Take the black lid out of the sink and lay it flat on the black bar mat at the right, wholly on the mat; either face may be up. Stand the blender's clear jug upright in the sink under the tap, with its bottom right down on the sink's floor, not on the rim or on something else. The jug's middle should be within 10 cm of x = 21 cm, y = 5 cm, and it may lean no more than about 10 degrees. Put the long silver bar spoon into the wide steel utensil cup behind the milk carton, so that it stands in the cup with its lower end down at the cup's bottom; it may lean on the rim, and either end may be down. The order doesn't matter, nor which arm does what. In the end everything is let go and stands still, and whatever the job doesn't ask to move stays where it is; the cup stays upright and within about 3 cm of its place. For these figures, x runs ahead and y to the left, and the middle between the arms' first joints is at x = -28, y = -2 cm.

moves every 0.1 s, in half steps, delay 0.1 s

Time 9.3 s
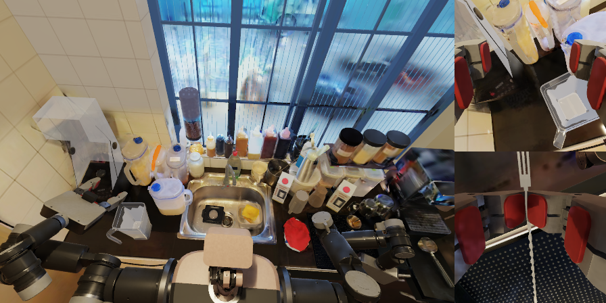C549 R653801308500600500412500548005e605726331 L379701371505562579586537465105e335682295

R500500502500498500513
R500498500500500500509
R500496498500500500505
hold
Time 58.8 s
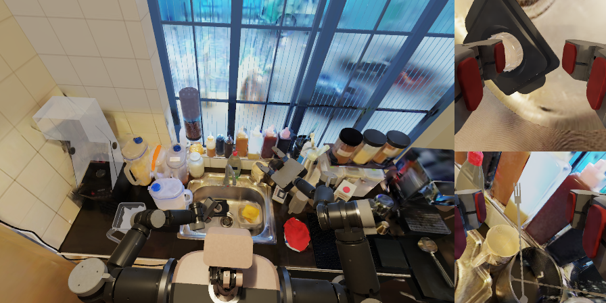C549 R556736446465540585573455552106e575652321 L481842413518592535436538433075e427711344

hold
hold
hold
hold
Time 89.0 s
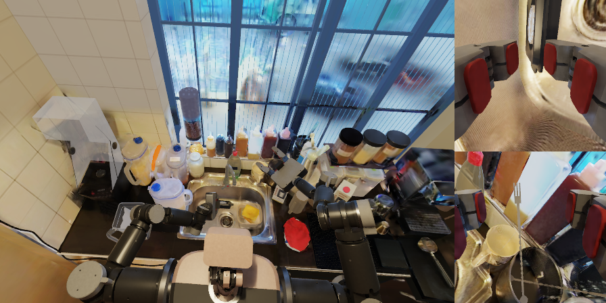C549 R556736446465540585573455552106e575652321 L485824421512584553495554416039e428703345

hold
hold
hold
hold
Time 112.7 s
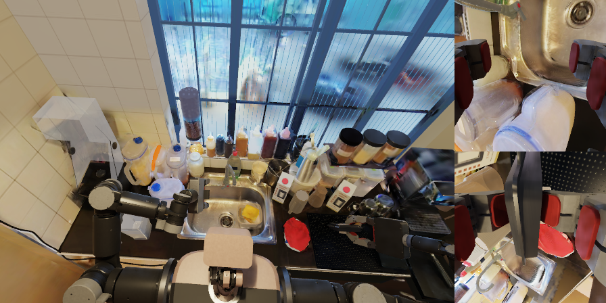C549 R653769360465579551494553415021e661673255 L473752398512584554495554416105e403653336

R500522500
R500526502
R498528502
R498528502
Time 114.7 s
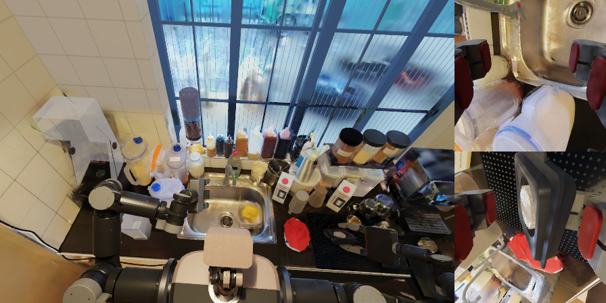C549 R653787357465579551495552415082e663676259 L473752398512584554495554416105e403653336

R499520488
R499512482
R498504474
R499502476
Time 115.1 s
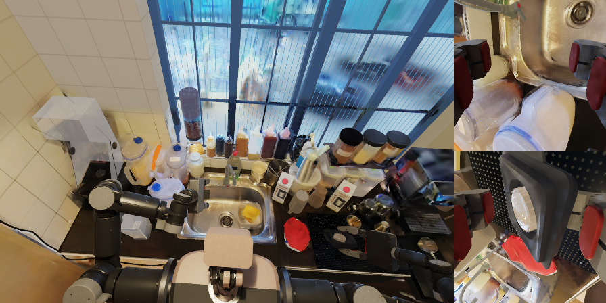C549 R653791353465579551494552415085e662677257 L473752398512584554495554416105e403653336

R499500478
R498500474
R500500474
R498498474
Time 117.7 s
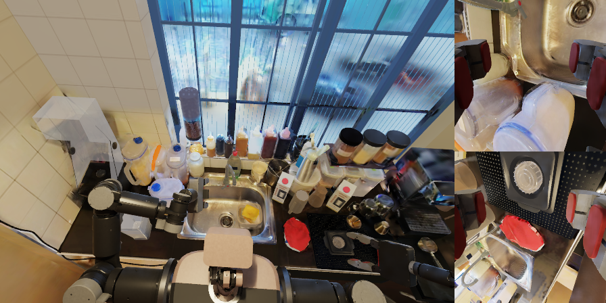C549 R652775337465578551495553415106e654672239 L471750398510583554498555416105e402652335

L392398496503456490500e449458459
L374384475503450488500e439454446
L369380450501448486500e436456436
L371386427501450486500e434462430
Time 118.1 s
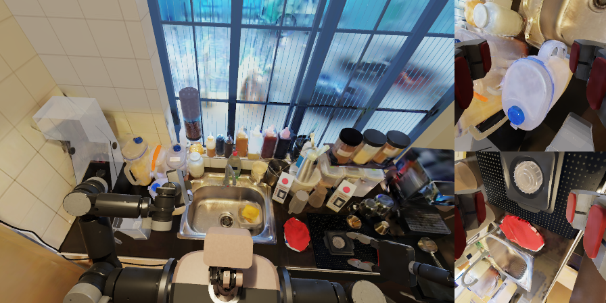C549 R652775337465578551495553415106e654672239 L446730394496582557530555422106e392644326

L381398411501456486500e434470428
L394416404501464488500e438480432
L412436409499472490500e446490441
L436456430500482492500e459496454
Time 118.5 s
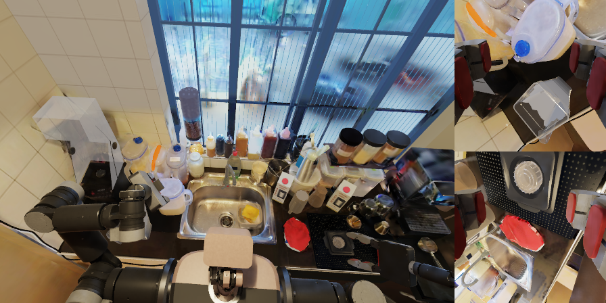C549 R652775337465578551495553415106e654672239 L421710376486583554557551435106e380638312

L463474458502490496500e474498471
L487490485e491500488
hold
hold
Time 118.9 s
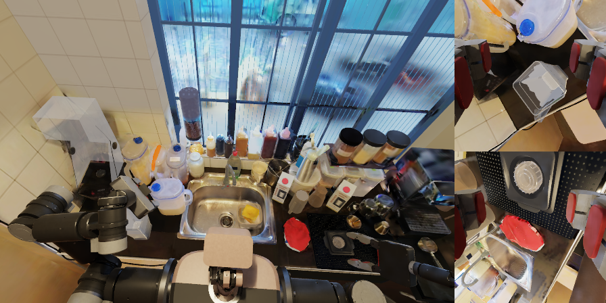C549 R652775337465578551495553415106e654672239 L414706368485583553563550440106e374638307

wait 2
L494502500496496494500e490504503
L474508508485484481500e471518510
L447518513472468464500e447534517
L419538515461456450500e429552520
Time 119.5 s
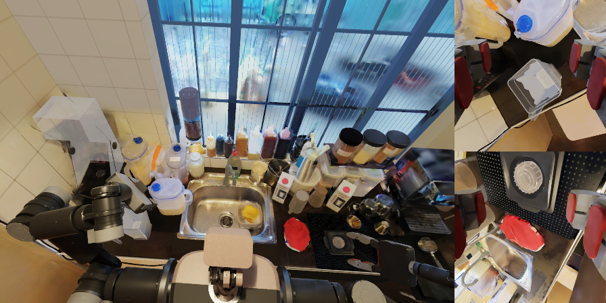C549 R652775337465578551495553415106e654672239 L411707369489589545572538442106e370641308

L396560510455446443500e419568521
L384584497450442441500e421578517
L385600481451442443500e426582510
L398604466455448451500e438578506
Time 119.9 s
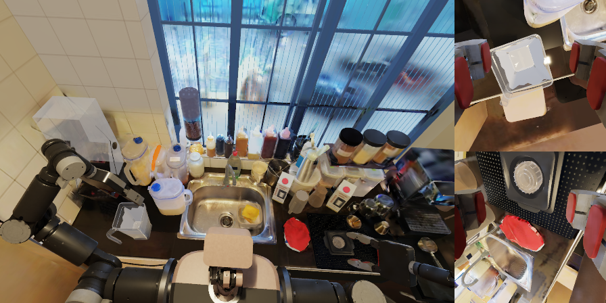C549 R652775337465578551495553415106e654672239 L389720370517597515595488471106e355654311

L422590461464458464500e456564501
L454558471479474479500e474540500
L483522487491490490500e490516499
L496504496
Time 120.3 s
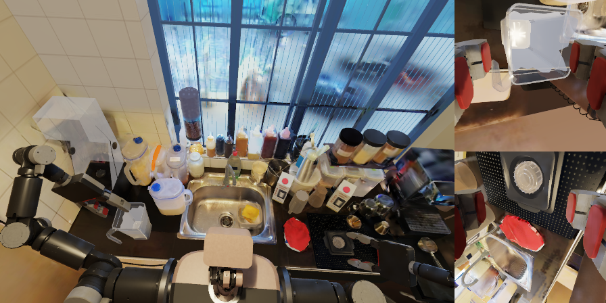C549 R652775337465578551495553415106e654672239 L375735363537593501593463501106e346666311

hold
hold
hold
L500512500500502500475
L500524500500502500475
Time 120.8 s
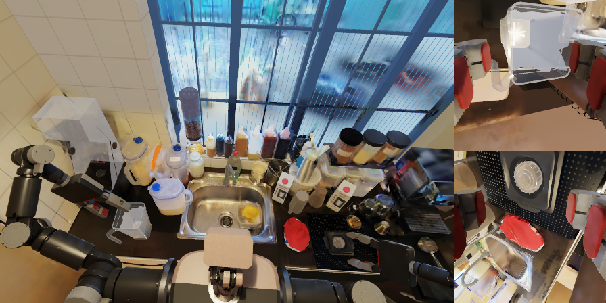C549 R652775337465578551495553415106e654672239 L375736363538593500593462501091e346666311

L500530500
L500528500
L500528498500500500477
L500528498500500500475
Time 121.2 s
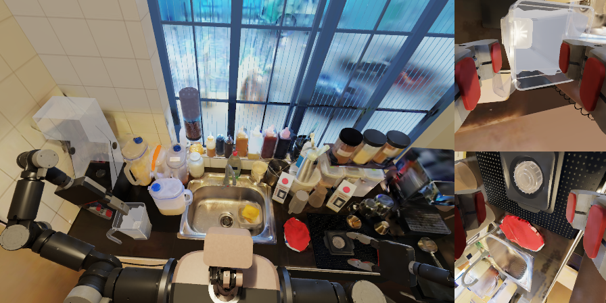C549 R652775337465578551495553415106e654672239 L375742363538593500593462500062e344670311

L500528500500500500510
L500528500
L500528498
L500528498
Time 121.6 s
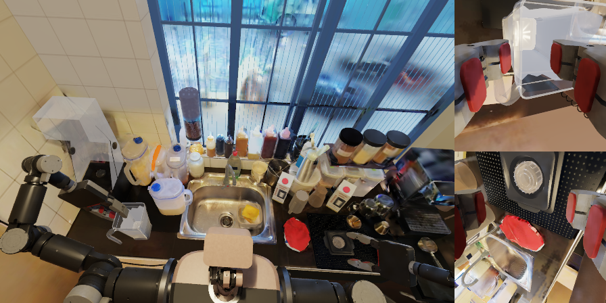C549 R652775337465578551495553415106e654672239 L375748363538593500593462500055e342673309

L500528500500500500487
L500526500500500500485
L500524498
L500522498500500500507
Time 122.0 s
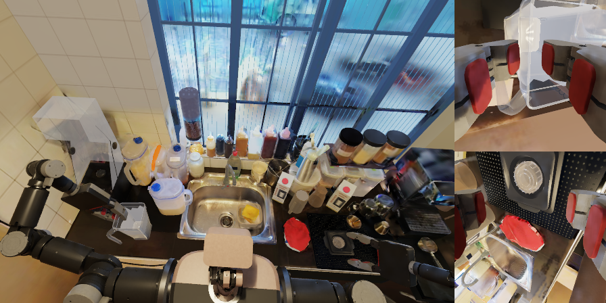C549 R652775337465578551495553415106e654672239 L375753363538593500593462500037e340677308

L500520500
L500518500
L500516500
L500510500
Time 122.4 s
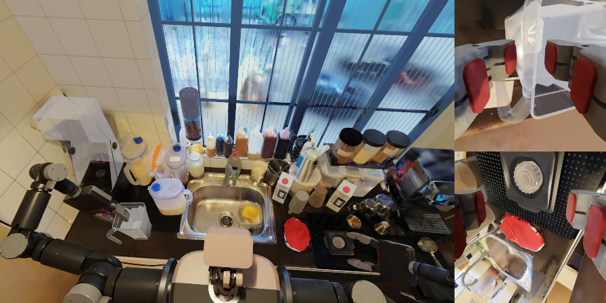C549 R652775337465578551495553415106e654672239 L375757363538593500593462500040e339679307

L500508500500500500495
L500510500500500500495
L500512498
L500512498
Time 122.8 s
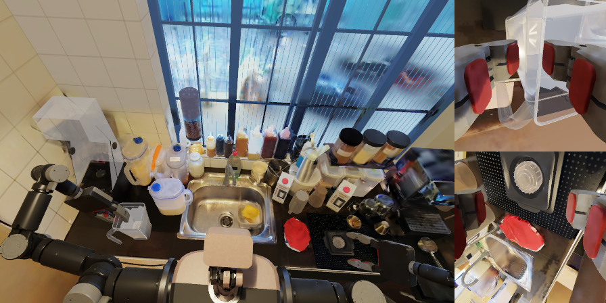C549 R652775337465578551495553415106e654672239 L375759363538593500593462500033e339680307

L500510500
L500508500
L500508500
L500508500
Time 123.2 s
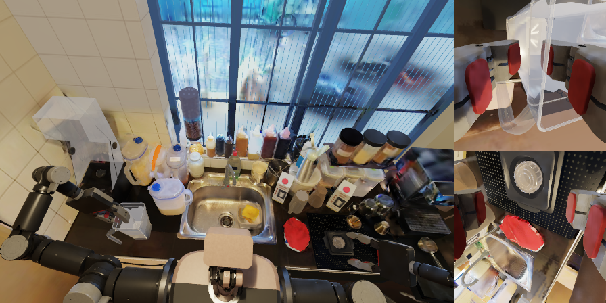C549 R652775337465578551495553415106e654672239 L375761363538593500593462500034e338681307

L500506500
L500506500
L500504500
L500504498500500500486
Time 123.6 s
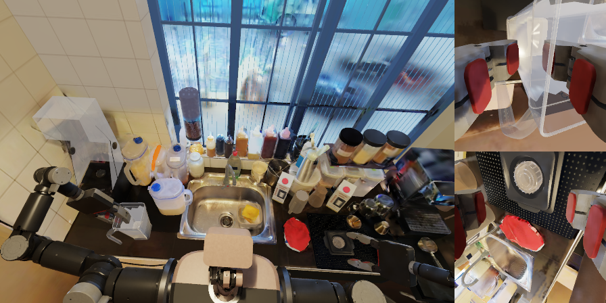C549 R652775337465578551495553415106e654672239 L375762363538593500593462500035e338682306

L500504500500500500486
L500506500
L500506500
L500504500
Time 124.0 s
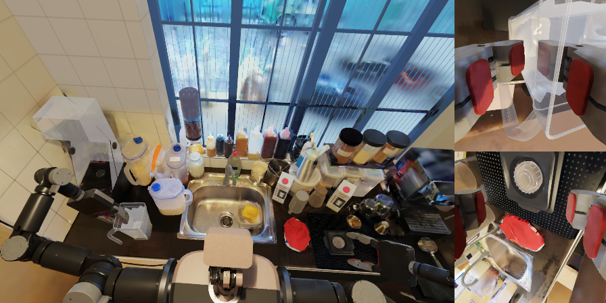C549 R652775337465578551495553415106e654672239 L375763363538593500593462500020e338682306

L500504500
L500504500
hold
L500504500500500500491
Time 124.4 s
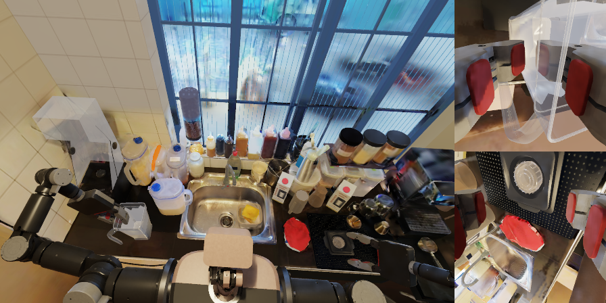C549 R652775337465578551495553415106e654672239 L375764363538593500593462500020e338683306

L500506500500500500493
hold
hold
hold
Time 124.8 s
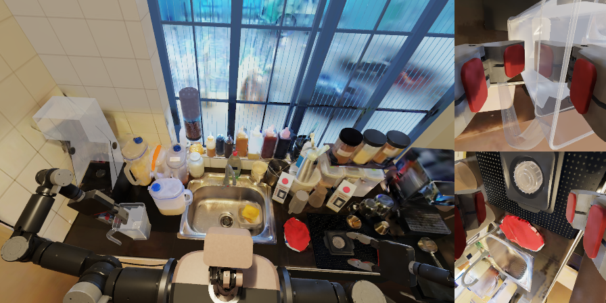C549 R652775337465578551495553415106e654672239 L375765363537593500593463500012e338683306

hold
hold
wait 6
L500492500
L500484500
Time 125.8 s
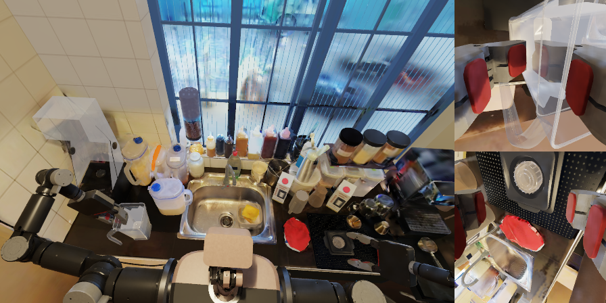C549 R652775337465578551495553415106e654672239 L375765363537593500593463500012e338683306

L500478498
L500472500
L500470502
L500474502
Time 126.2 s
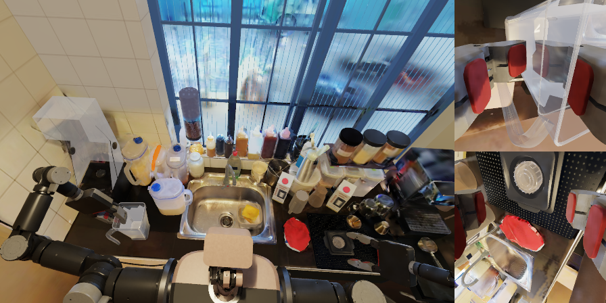C549 R652775337465578551495553415106e654672239 L375761363537593500593463500012e338681307

L500476502
L500474502
L500470502
L500470502
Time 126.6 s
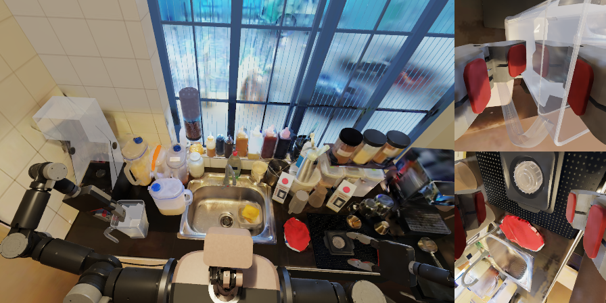C549 R652775337465578551495553415106e654672239 L375755363537593500593463500012e339678308

L500472502
L500484502
L500494500
hold
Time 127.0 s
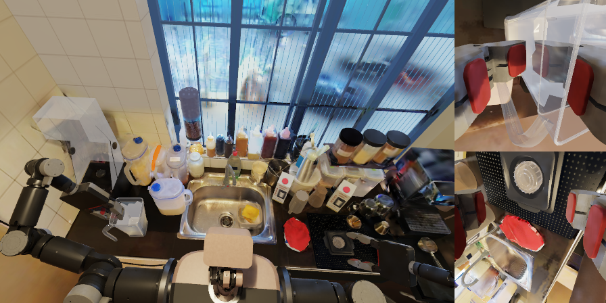C549 R652775337465578551495553415106e654672239 L375751363537593500593463501012e340676308

hold
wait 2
L502500502e500500502
L508498502e502500502
L516496503500498502500e502500504
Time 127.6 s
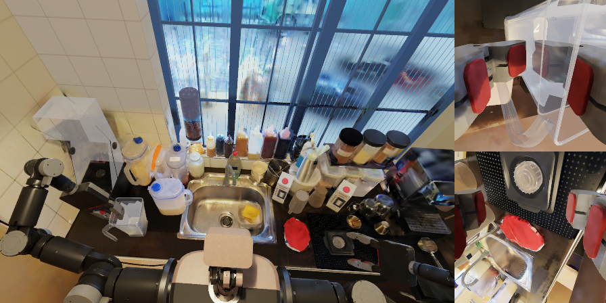C549 R652775337465578551495553415106e654672239 L375750363538593500593462500012e341676309

L526494504498496504500e502502508
L534494504498496506500e505504512
L542494502500498506500e505506510
L548494499500498506500e505508512
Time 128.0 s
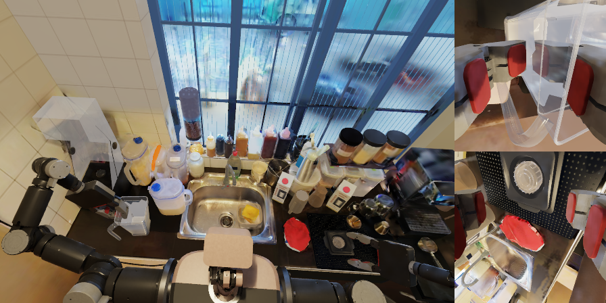C549 R652775337465578551495553415106e654672239 L381749364534594501594466504012e341676310

L554494499500496504500e505510516
L560494496500496504500e505512516
L564496490502494504500e505514518
L567498486502494502500e503520518
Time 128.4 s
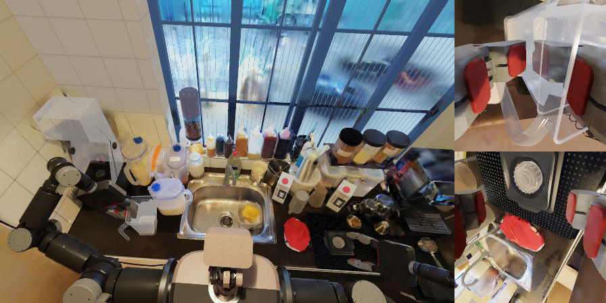C549 R652775337465578551495553415106e654672239 L393748363531595502595469508012e342678313

L569498484502494500500e505522522
L571496480504494498500e505524522
L569496476504494498500e505528520
L567496474504492494500e505528522
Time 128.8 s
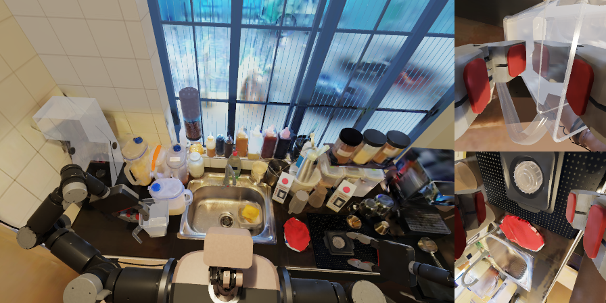C549 R652775337465578551495553415106e654672239 L407747360531595506594469514012e343683317

L566496472506492492500e505532518
L562496470503492490500e505534518
L558494470503492488500e505534518
L552494473503490488500e505532516
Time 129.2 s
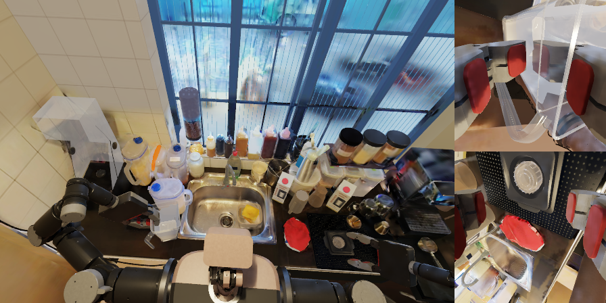C549 R652775337465578551495553415106e654672239 L420746353536593511591462519012e344689321

L547492475501490488500e507530514
L541492478501492488500e505528512
L535492480501494488500e504528508
L527494484499494490500e504524506
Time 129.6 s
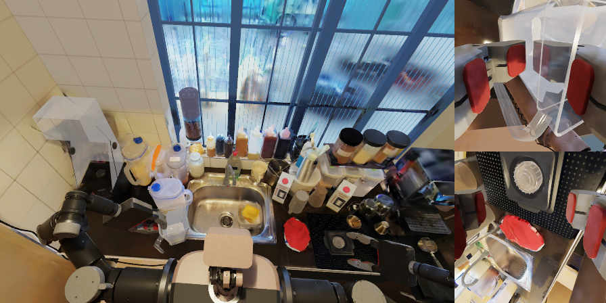C549 R652775337465578551495553415106e654672239 L429744349543589515585455525012e345695324

L519494489500494492500e502516504
L512496493500498494500e500512502
L506498498e500506500
hold
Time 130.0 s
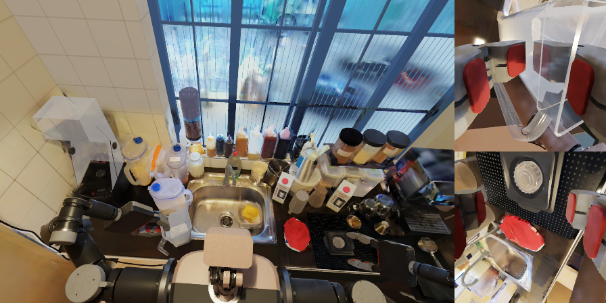C549 R652775337465578551495553415106e654672239 L433744347547587516582451528012e346698324

hold
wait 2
L506500506500498500500e504498506
L523502523496490500500e517492521
L545506543490482499500e534486540
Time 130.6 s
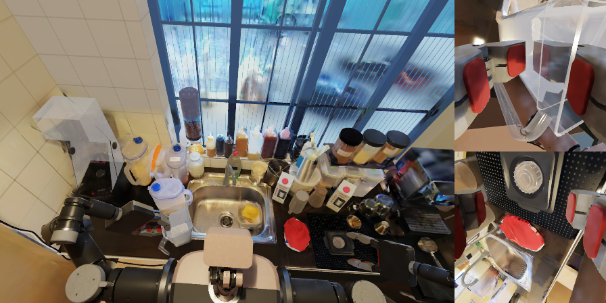C549 R652775337465578551495553415106e654672239 L434744348547587516582451530012e347698326

L564514560488476501500e553482555
L580524573488472503500e570478564
L591532581492472504500e584478565
L595538583496472506500e594478561
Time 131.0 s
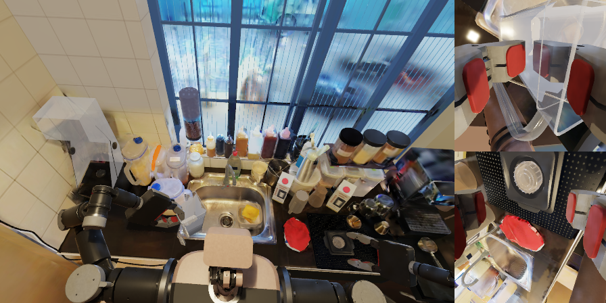C549 R652775337465578551495553415106e654672239 L449747362543588518574454549012e359694337

L595540577502474508500e597480552
L588538569506476508500e595482540
L580534557510482505500e584488529
L561526540510488503500e563494518
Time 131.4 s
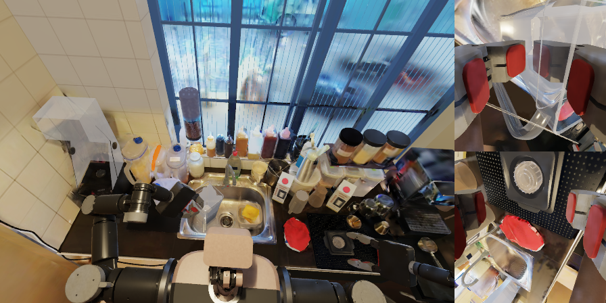C549 R652775337465578551495553415106e654672239 L468755378535589528565455562012e378690347

L537514522506494502500e539496510
L514506507e516498503
hold
hold
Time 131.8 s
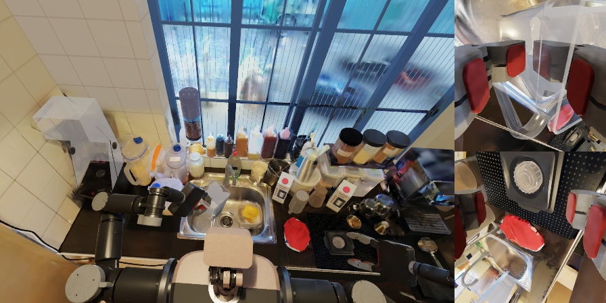C549 R652775337465578551495553415106e654672239 L474758382532589533563454563012e386690349

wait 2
L502510508e500506500
L508536528500494498500e500524502
L511572547500488496500e500548502
L511608557500486496500e502568500
